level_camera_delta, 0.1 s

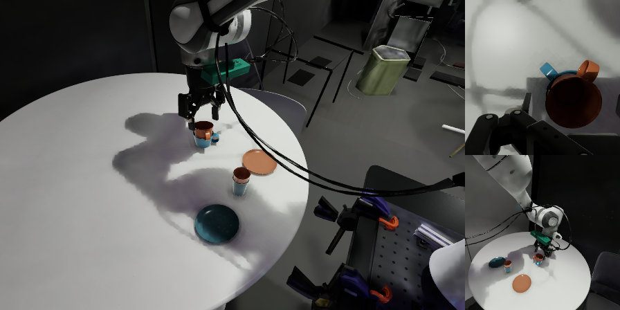R -38 470 610, 9 97 -21, -67 -10 -73, 88. Camera 537, 6 69 72, 100 -9 0

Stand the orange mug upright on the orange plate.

R497513501502500502501
